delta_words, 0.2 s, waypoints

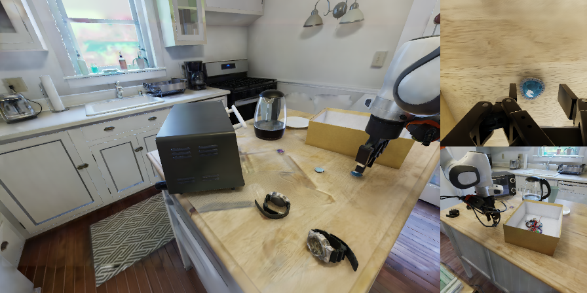R 435 338 459, -3 100 6, -85 1 -52, 50. Camera 382, -3 47 88, 100 6 0

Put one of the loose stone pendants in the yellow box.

R left 5 down 19 away 12 tipnear 1 tipright 1 close 1
